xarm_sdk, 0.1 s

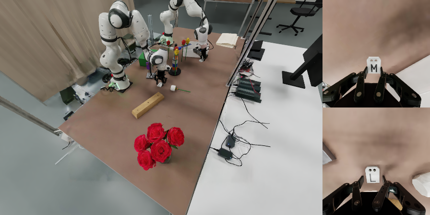R 347 -336 12, 0 -28 -96, 100 4 -1, 66. L 613 239 63, 14 25 -96, -89 46 -1, 43. Camera 871 -1132 882, -33 50 -80, 86 50 -5
right.set_servo_cartesian([347.2, -335.7, 11.9, -179.4, 16.1, 92.5])
right.set_gripper_position(641)
left.set_servo_cartesian([613.1, 239.1, 62.8, -179.2, 16.7, -116.9])
left.set_gripper_position(419)

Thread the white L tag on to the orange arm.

right.set_servo_cartesian([347.3, -335.7, 11.9, -179.4, 16.1, 92.5])
right.set_gripper_position(635)
left.set_servo_cartesian([609.8, 240.9, 67.9, -180.2, 16.2, -117.7])
left.set_gripper_position(31)
